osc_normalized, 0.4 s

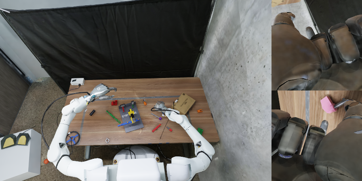R 608 -248 54, 52 -41 -75, -68 -73 -7, 45, tips -45 -138 233, -43 -193 235, -13 -144 130, 6 -146 130, 25 -150 123. L 573 155 395, 29 -62 -73, 69 -39 61, 30, tips -36 143 235, -36 180 235, -12 143 138, 9 144 134, 28 149 125. Camera -86 2 1391, 56 -1 -83, -4 -100 -2

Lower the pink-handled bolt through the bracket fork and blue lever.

[0.011, -0.011, 0.002, 0.007, 0.002, -0.006, -0.01, 0.000, 0.000, 0.000, 0.000, 0.000, 0.000, 0.000, 0.000, 0.000, 0.000, 0.000, 0.000, 0.000, 0.000, 0.000, 0.000, 0.000, 0.000, 0.000, 0.000, 0.000, 0.32, 0.000, 0.000, 0.000, 0.000, 0.000, 0.000, 0.000, 0.000, 0.000, 0.000, 0.000, 0.000, 0.000, 0.000, 0.000]
